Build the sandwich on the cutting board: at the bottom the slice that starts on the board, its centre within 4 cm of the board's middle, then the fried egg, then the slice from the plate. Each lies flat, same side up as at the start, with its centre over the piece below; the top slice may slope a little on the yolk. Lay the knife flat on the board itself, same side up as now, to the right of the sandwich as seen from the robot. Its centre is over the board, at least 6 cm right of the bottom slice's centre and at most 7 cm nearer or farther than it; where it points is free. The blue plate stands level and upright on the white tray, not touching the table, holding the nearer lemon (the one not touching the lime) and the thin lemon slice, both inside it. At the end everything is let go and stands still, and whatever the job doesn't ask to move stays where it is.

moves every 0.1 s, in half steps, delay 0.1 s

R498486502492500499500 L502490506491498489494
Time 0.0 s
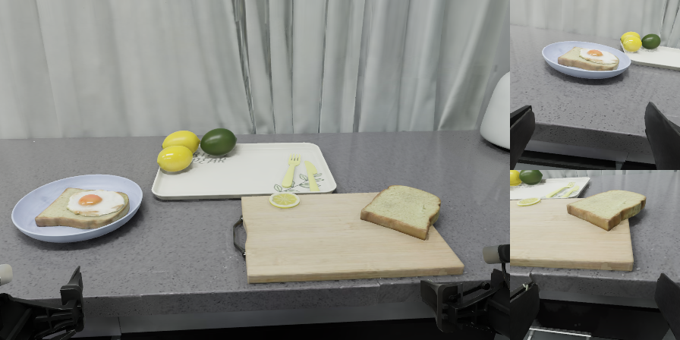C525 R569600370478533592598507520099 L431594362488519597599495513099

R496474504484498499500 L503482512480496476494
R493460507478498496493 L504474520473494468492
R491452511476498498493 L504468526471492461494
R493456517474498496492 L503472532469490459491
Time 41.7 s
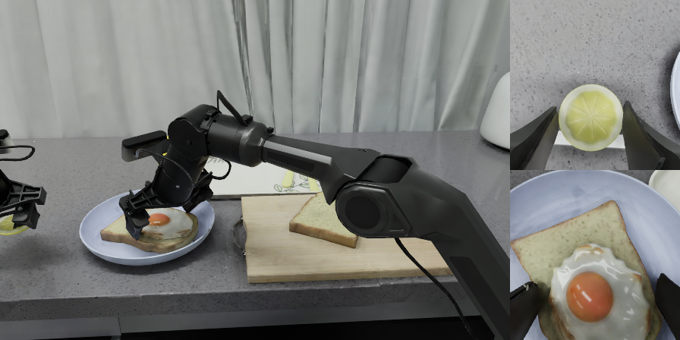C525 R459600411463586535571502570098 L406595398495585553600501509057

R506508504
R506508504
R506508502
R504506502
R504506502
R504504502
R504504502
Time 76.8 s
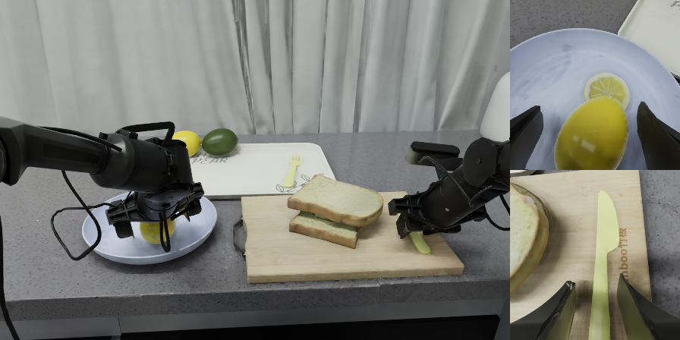C525 R564600405484580558599513508034 L457599409469569565588496547084

R495498508 L488500501501500510500
R498498506 L494498500
R498500504
hold
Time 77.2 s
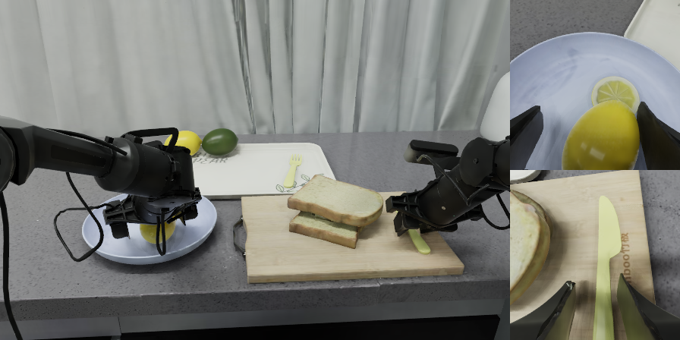C525 R563600406484579559599515507034 L455599409465567565588501547084

hold
hold
hold
R500494498 L500484496
R500488498 L503468492
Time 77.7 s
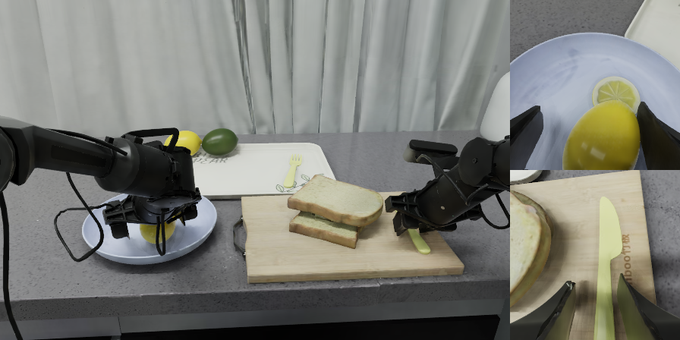C525 R563600406484579559599515507034 L455599409464567565588501547084

R502484496 L505442482
R502482494 L510418475
R502484494 L508428477
R502480494 L504454474499492484495
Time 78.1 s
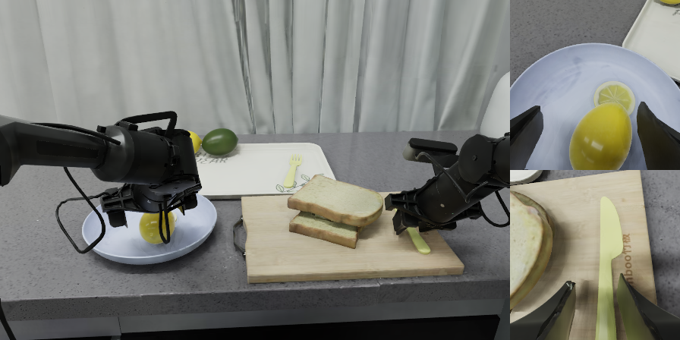C525 R563600406484580558599516506034 L455591407463567565588502548084

R502474494 L502478476498486470495
R505458490 L500490472499482460490
R505446488 L498496472500482456490
R505438484 L496500470502480456490
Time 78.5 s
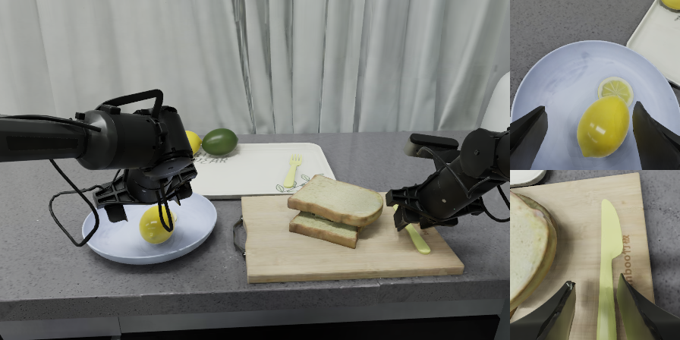C525 R563596405483580558599516507034 L455587401468573560582490556072

R507436483 L498506470502480454490
R509436483 L504504472502482454490
R509436483 L506502474502482452490
R509438483 L508500477504484452490
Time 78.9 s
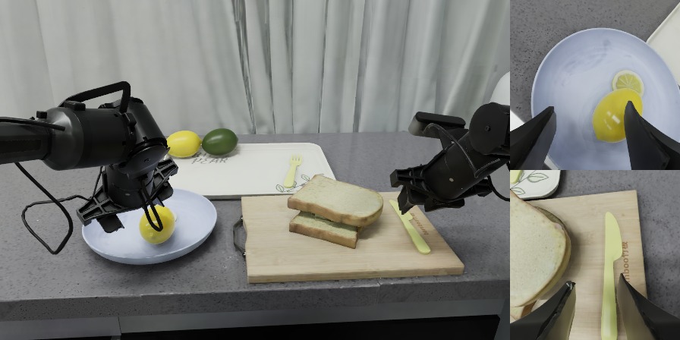C525 R563588403483580558598516508034 L452588395474579556572477566059

R510438481 L508500477504482450490
R511444483 L510502477504482450490
R509450483 L514502479504482450490
R509460487 L514504481506482450490
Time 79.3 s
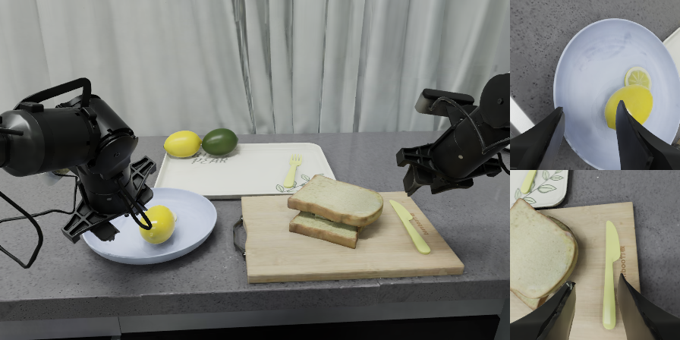C525 R563579402483579558598516508034 L450589389484584553557464574044

R509466487 L515506483506482448490
R509476491 L517508485508484450490
R507484493 L519506492508486454493
R506488495 L520504500509490461500
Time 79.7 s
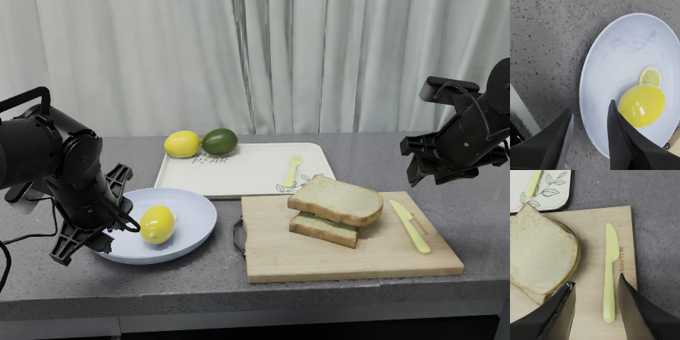C525 R563575401483580558598516508034 L448591383495586550538455581029

R506490495 L521498510510494471500
R506490495 L523496514512496473500
R506490495 L521494514512494473500
R504492496 L521496512512492471500
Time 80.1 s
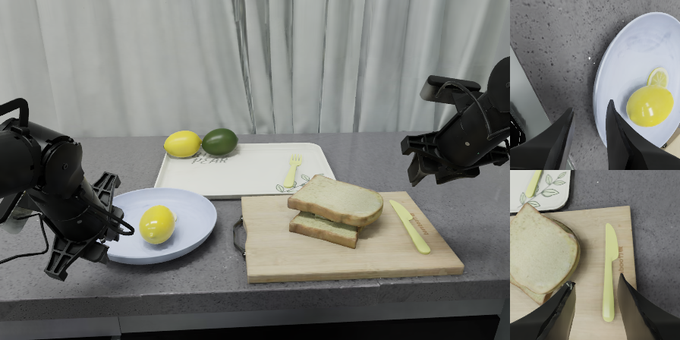C525 R564575400483580558599516507034 L448593380501587550530452583028

R502494498 L521496512510492471500
L521494516512492471500
L520490520512496477500
L522486526514498481500
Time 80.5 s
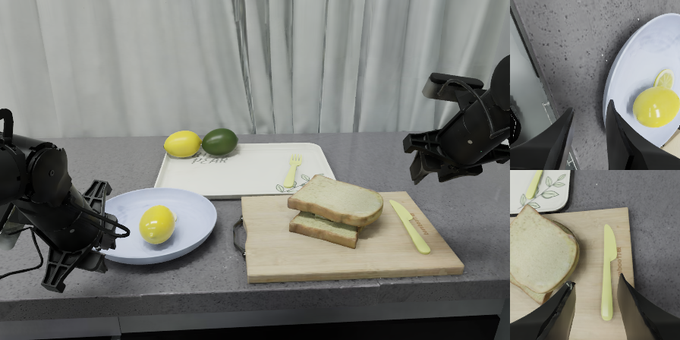C525 R564574400484579559599515507034 L448594377506587549522451584028

L522484528513498485500
L520484530513498485500
L520484530513498485500
L518486528513498487500
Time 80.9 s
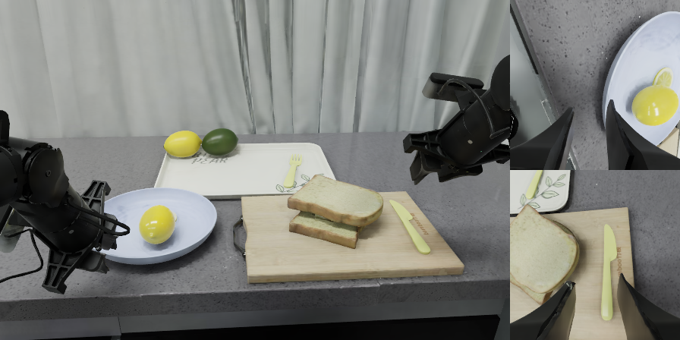C525 R564574400484579559599515507034 L448594377509586550520449584028

L512490521509498493500
L507494515506498497500
L503498508
L502500506
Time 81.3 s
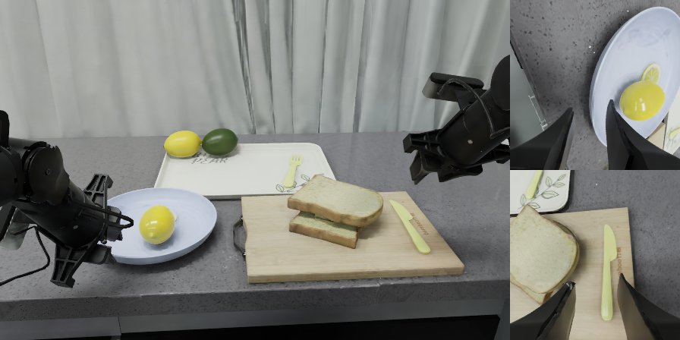C525 R564574400484579559599515507034 L450593380512583554517445581028

hold
hold
hold
hold
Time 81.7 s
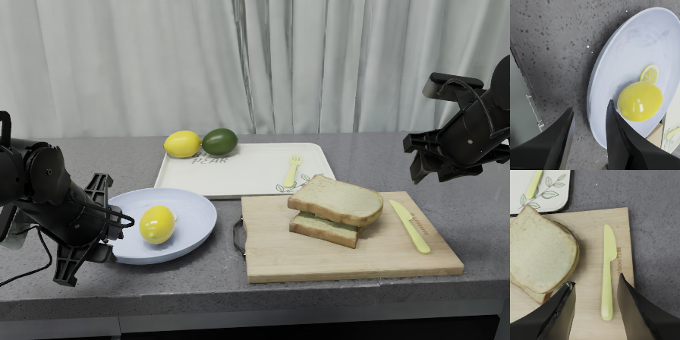C525 R564574400484579559599515507034 L450593381512583554516444581028

L503510510
L504520520
L506528523
L504530520
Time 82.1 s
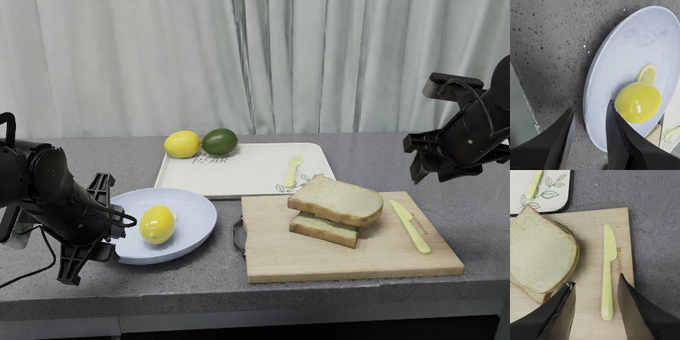C525 R564574400484579559599515507034 L451595383512583555516444581028

L503522512
L503516510
L501514510
L501516510
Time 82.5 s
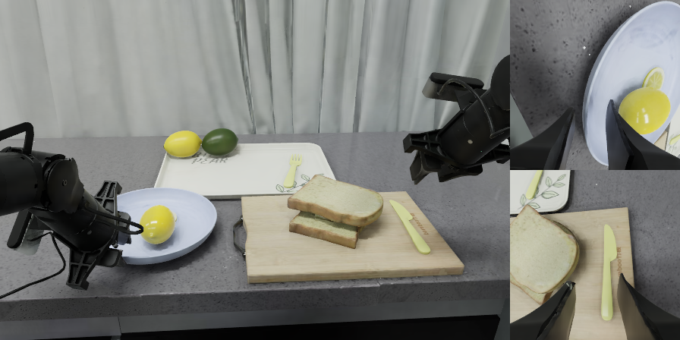C525 R564574400484579559599515507034 L451598385512583554516444582028

L501512508
L502512506
L502512506
L502510506
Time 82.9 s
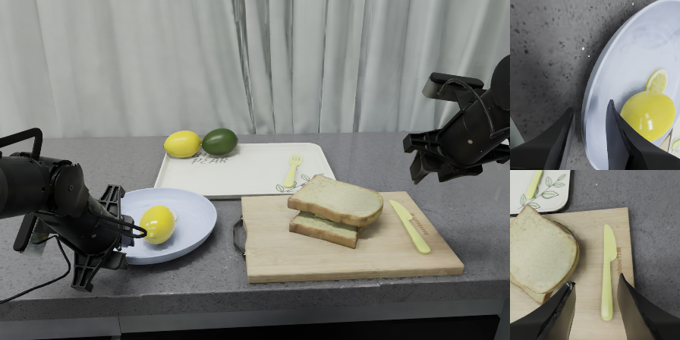C525 R564574400484579559599515507034 L451601387512583554516445582028

L500508504
L500506502
L500504500502502502472
L500502498502502502472
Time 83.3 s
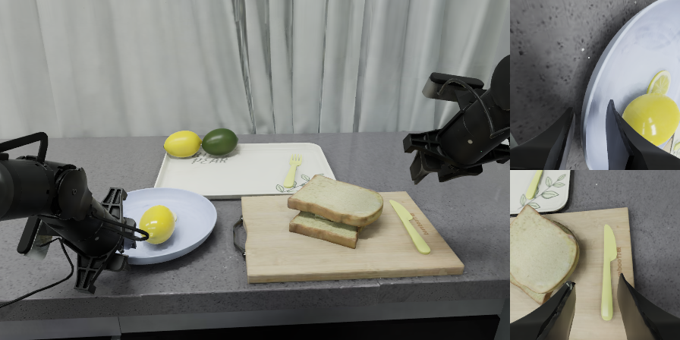C525 R564574400484579559599515507034 L452602388512583554516445582013

L500500498502502502487
L500494500502502500495
L500492502502502500495
L500492502504502500496
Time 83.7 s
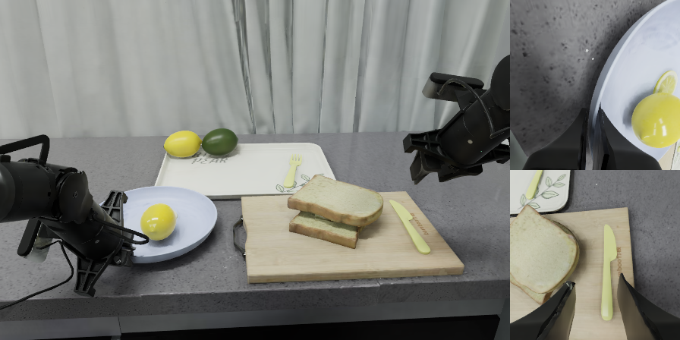C525 R564574400484579559599515507034 L451603388511584553517445582005

L500494502
L500494502
L500494502
L500494500
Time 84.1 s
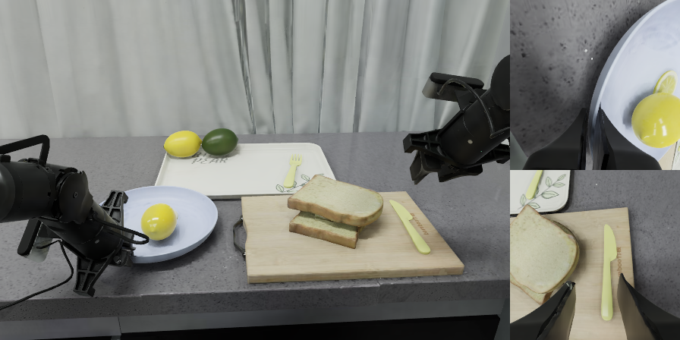C525 R564574400484579559599515507034 L452603388511584554518445582005

L500494500
L500496500
L500496502
L502496502
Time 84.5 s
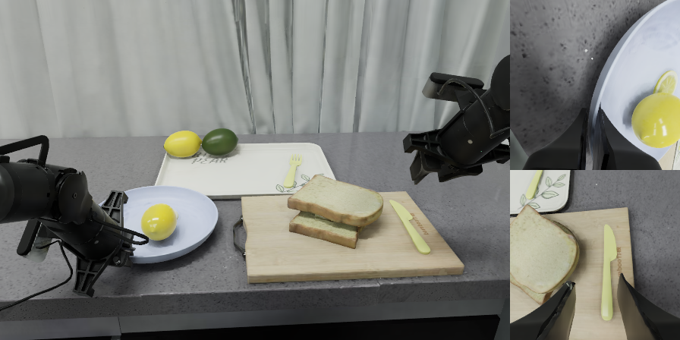C525 R564574400484579559599515507034 L451603387511583554518445581005

L502496502
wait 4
L500480500
L500460500
L502446502
L502446500
L509452517496504502496
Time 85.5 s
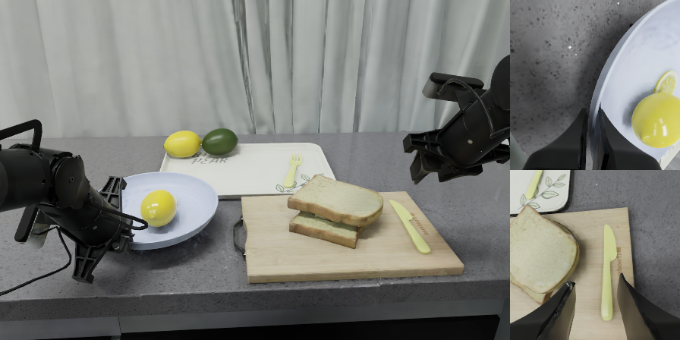C525 R564574400484579559599515507034 L452596388512582556517443580005

L517456534496508502496
L526468554496512502496
L531480565494516502496
L534492571494518503496
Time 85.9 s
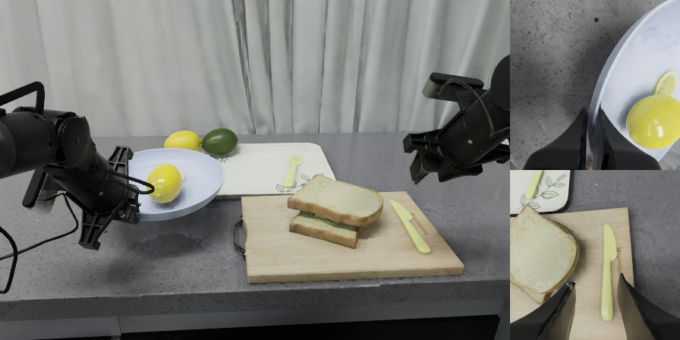C525 R564574400484579559599515507034 L456587397515582556521442579005

L536496573496518504496
L528498554496514502496
L530500555498516502496
L533498561498518502496
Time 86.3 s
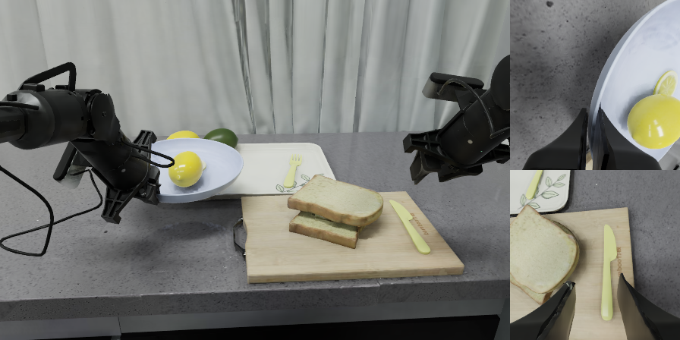C525 R564574400484579559599515507034 L460587407518582554527443578005

L531498559498516502496
L533496561498518500496
L535494563498518500496
L534492555500518500496
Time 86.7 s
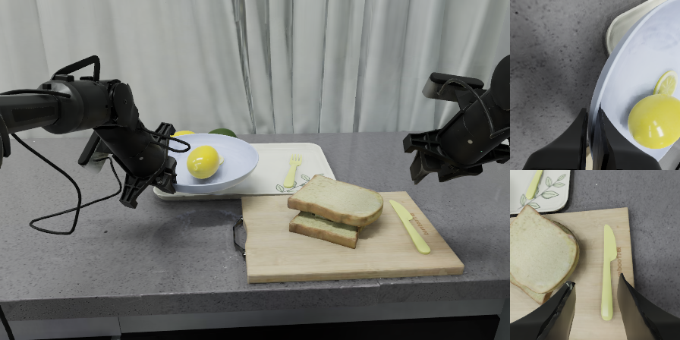C525 R564574400484579559599515507034 L466588420523583551536444575005

L532490551500516500496
L528486544500514498496
L527482538500514498496
L524480530500512498496
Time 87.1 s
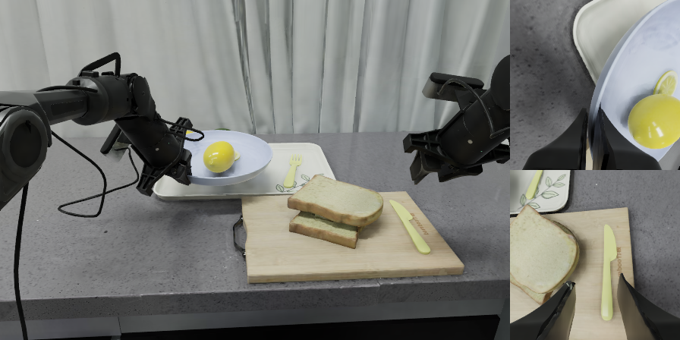C525 R564574400484579559599515507034 L470590429525584549541445573005

L519480518502510498496
L515480511502506498496
L513480507
L513478507
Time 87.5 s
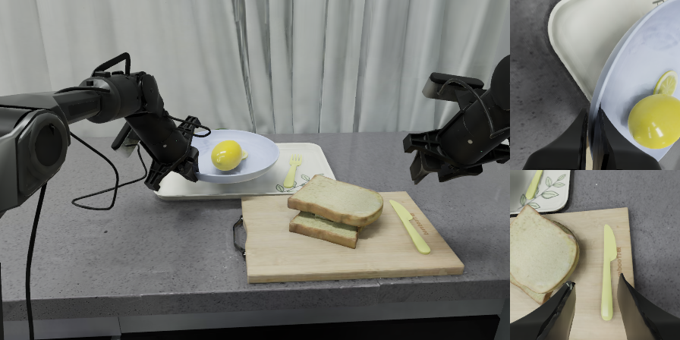C525 R564574400484579559599515507034 L472591434527584548544445571005

L511478507
L512476505
L512476505
L512474501
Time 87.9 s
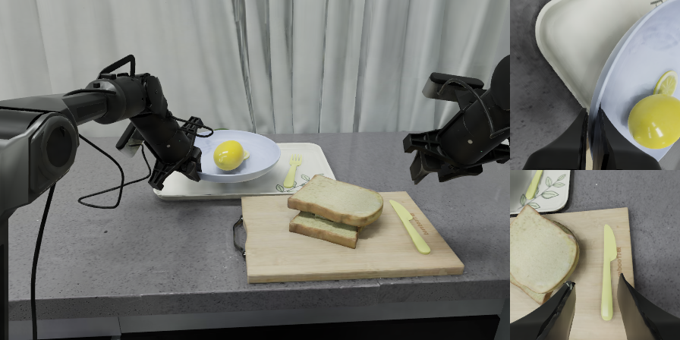C525 R564574400484579559599515507034 L473592437527584547544446571005

L510472495
L509470491
L509468489
L509466489
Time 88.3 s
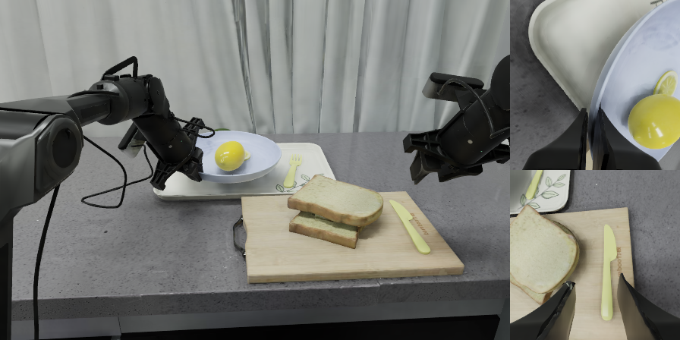C525 R564574400484579559599515507034 L473593438527584547544446571005

L509468489
L507470491
L503472492
L502478496
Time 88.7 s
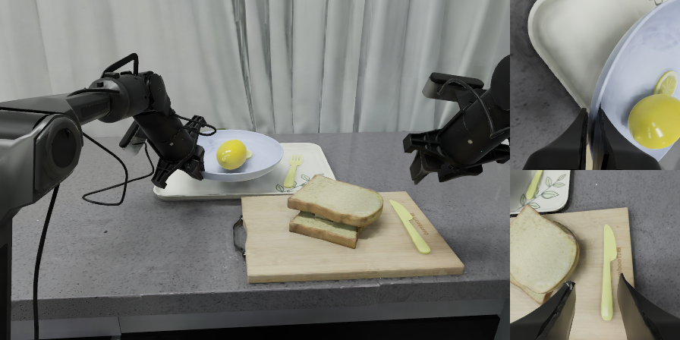C525 R564574400484579559599515507034 L474591437528584547545445571005

L500488498
hold
hold
hold
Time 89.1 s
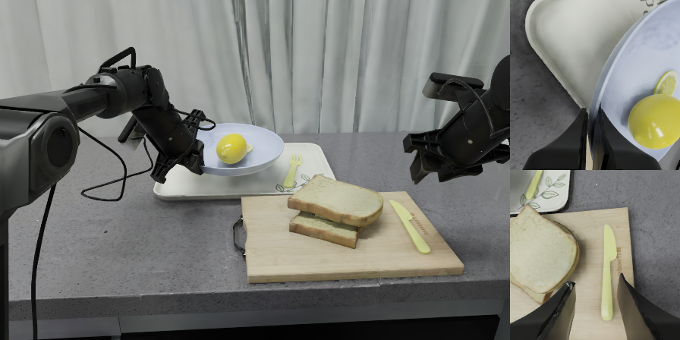C525 R564574400484579559599515507034 L474589437528583548545444570005

hold
L519508508
L539514515
L552520522
L552528522
L533526519
